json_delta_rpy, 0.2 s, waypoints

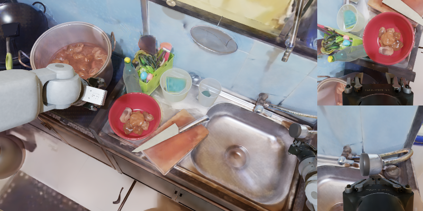R 442 -371 127, 74 -14 -66, -18 -98 0, 0. L 478 310 223, 43 -10 -90, -89 15 -44, 59. Camera 81 74 1007, 44 5 -90, 12 -99 0

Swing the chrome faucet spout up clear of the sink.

{"right": {"position": {"x": 21.0, "y": -7.6, "z": 20.0}, "rotation": {"roll": 0.5, "pitch": 4.6, "yaw": -0.9}}, "left": {"position": {"x": -1.8, "y": 14.9, "z": 10.0}, "rotation": {"roll": -3.0, "pitch": -2.8, "yaw": 6.4}, "grip": 0.47}}
